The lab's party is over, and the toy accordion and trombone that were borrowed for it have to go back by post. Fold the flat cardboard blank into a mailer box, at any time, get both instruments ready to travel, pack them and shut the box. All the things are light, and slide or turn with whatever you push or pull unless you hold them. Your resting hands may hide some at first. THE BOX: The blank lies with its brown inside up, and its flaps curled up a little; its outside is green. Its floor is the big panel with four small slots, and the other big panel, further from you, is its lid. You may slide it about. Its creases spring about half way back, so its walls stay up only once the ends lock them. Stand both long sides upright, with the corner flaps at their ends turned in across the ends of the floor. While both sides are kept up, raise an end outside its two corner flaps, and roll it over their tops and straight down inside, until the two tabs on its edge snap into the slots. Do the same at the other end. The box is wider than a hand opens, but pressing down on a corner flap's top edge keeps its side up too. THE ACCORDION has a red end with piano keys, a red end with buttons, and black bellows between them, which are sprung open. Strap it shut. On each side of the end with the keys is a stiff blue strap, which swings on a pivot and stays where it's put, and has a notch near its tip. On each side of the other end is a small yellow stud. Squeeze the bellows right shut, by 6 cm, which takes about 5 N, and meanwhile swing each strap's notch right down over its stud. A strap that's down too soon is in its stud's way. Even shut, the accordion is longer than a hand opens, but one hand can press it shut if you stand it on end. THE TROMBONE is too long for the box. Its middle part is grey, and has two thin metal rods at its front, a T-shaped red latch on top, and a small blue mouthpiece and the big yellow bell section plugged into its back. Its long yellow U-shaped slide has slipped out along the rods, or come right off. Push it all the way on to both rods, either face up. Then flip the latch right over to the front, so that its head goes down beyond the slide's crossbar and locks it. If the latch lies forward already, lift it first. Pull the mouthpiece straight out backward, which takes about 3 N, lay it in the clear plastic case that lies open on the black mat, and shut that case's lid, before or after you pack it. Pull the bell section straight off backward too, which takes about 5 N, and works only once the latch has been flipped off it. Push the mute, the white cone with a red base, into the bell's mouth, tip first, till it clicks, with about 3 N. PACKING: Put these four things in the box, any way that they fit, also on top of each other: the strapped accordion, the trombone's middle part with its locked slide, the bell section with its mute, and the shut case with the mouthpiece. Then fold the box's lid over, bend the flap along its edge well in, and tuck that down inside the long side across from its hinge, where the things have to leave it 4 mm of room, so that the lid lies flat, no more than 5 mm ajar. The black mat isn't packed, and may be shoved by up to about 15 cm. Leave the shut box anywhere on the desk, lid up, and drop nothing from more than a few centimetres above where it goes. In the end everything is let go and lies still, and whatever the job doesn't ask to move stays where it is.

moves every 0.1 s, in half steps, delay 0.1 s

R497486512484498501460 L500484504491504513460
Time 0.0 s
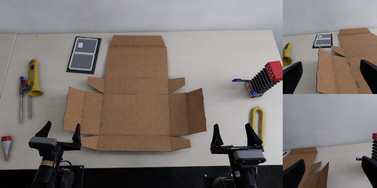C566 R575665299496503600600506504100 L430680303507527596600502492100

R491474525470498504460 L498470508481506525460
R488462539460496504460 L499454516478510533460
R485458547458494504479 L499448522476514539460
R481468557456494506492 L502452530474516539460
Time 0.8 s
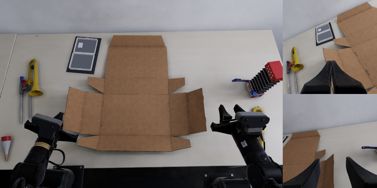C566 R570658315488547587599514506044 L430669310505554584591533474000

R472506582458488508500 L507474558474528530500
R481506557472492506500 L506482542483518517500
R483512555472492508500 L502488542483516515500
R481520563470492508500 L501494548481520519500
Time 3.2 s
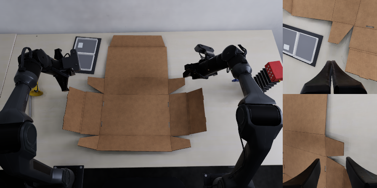C566 R551699362450586511587549509044 L429687357518594529521525405000

R500496504 L499536524490518499500
R500496502 L501528518492514496500
R500496502 L501522516494512496500
L501518512496510496500
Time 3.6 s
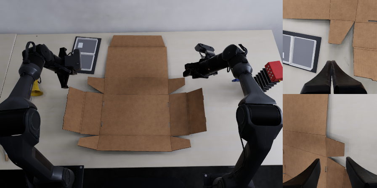C566 R551699363449586512586550509044 L428693361521595522511520403000

L501516512496508498500
L503514512496508498500
L503514510496508496500
L501516510496508496500
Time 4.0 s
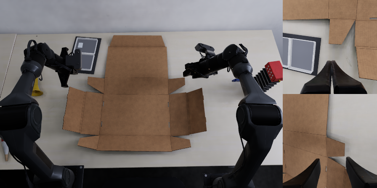C566 R551699363449585511586550509044 L428696363522596520506519402000

L500510506496506496500
L502506504
hold
hold
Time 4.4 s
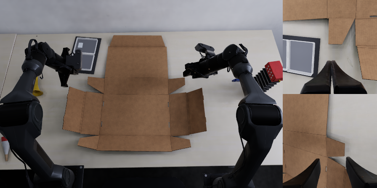C566 R551699363449585511586550509044 L428698364523596518503517402000

hold
hold
hold
hold
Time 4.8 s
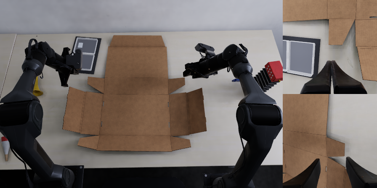C566 R551699363449585511586550509044 L428698364524596517503517401000

hold
hold
hold
R498530502496498498500 L500530504
R496560506492498498500 L500558508
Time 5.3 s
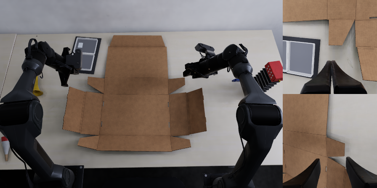C566 R551699363449585511586550509044 L428698364524596516503516401000

R494560504492498498500 L500562508
R490560505494498496500 L502568506
R488556507496498496500 L506570502
R482558509 L510576501
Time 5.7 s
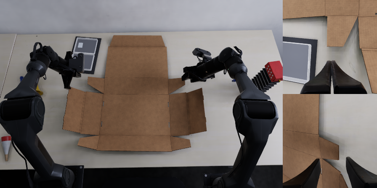C566 R551710362449586505586550506044 L428709365525596516503516401000

R478558507 L512578499
R474546505502500498500 L520558499
R470536502 L530538498
R468518498 L540512498
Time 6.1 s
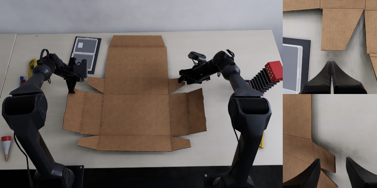C566 R548717364450587505587550507044 L429718365525596516504516401000

R468502496 L544496498
R467486492 L544482494
R465474492 L540468492
R464462492 L539460490
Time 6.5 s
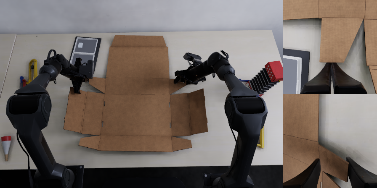C566 R544718363450587504587550507044 L435718365525595516503516401000

R462454492 L541458490
R460454492 L547464487
R460456492 L549468487
R460462492 L541460490
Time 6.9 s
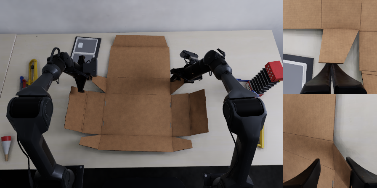C566 R538712363450586505586550506044 L441713364525595517504516401000

R462464494 L534450494
R478476497500498498500 L507436484500498500500
R492486498498496498500 L483426475
R500492498 L477434475502496502500
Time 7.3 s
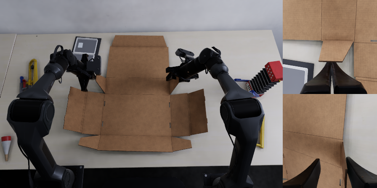C566 R534709362450586504587550506044 L445706362525596515504515401000

R508502498496496498500 L473458453500492502500
R512512499496496498500 L474478431498488500500
R516516499494496498500 L475492413496486500500
R514512499 L483496439498488500500
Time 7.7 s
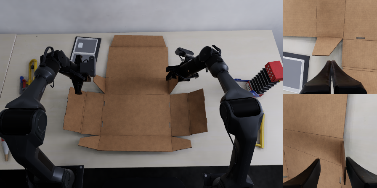C566 R534709362449586501586550507044 L441699351525596514508512401000

R516512499 L485496443500486500500
R518512499498496496500 L482494435502484498500
R520514501496496496500 L480494421500482498500
R516512499496496496500 L485496443500486498500
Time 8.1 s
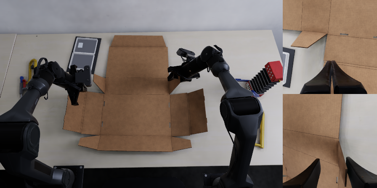C566 R536710363449586500586551506044 L439699342525596514513511401000

R512508499 L485496443500486500500
R506504498 L484496435500484500500
R506504498 L482496421500482498500
R504504498 L485498441500486498500
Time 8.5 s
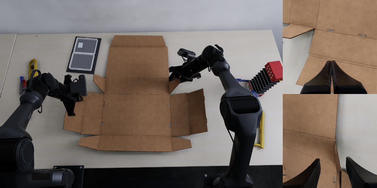C566 R537711363449586498586551506044 L437698331525596514520509402000

R504504498 L485498439500488498500
R504502498 L484498431500486498500
L481498417500484498500
L486500437500488500500
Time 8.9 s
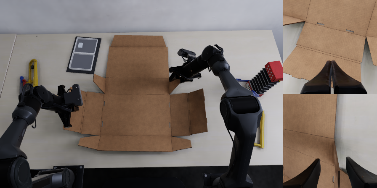C566 R538712363450587498587550507044 L434697320525596516528508404000

L488500435498490500500
L488500425496488498500
L485500415494486498500
L488502429494490498500
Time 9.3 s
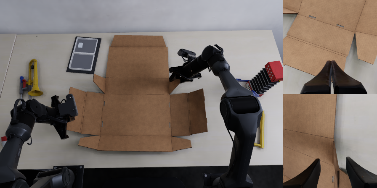C566 R538712363451587498587549507044 L431696309525595517535508407000

L489502439496492498500
L489504445496494500500
L491504448
L493504452496496500500
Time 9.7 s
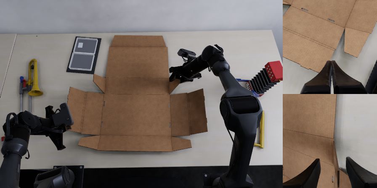C566 R538712363451587498587549507044 L429695301525595517541506409000

L494506458
L494506464
L494506468496498502500
L494506470
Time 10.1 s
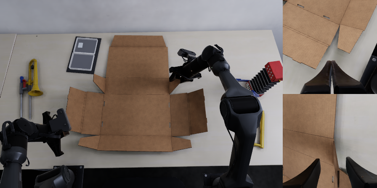C566 R538712363451587498587549507044 L428695296526595518543505410000

L496506470
L496506470496500502500
L499508476
L499508482
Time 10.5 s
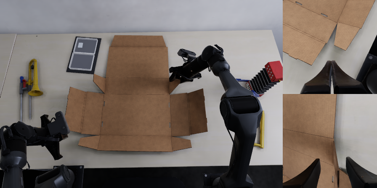C566 R538712363451587498587549507044 L428695293525595517544505411000

L499508486
L499508488
L499508488
L499508488
L499506490
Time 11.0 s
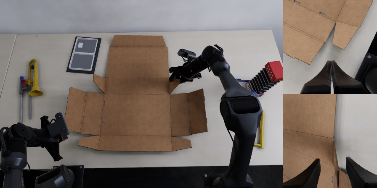C566 R538712363451587498587549507044 L428695292525595517544504410000

L500502494
hold
hold
hold
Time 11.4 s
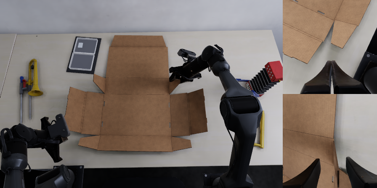C566 R538712363451587498587549507044 L428696291524596516544504410000

hold
R500500500500500500460 L504530500
R500500500500500500460 L508560502
R500500500500500500472 L504552506
R500500500500500500492 L505552514
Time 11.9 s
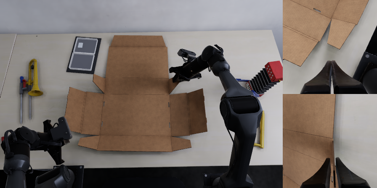C566 R538712362451587498587549507002 L428702289524596516544504410000

L507556514
R494494498509502487500 L511566509
R490490493517506475500 L509568512
R488484493524508467498 L517548513
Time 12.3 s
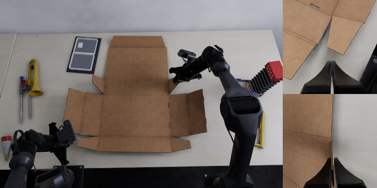C566 R538712361453588498588547506002 L429710289524596515543503410000

R484480495530508462498 L525528513
R484482497532510464498 L533506514
R486484497532512464498 L537494514
R488484495534512468498 L535480518500494498500
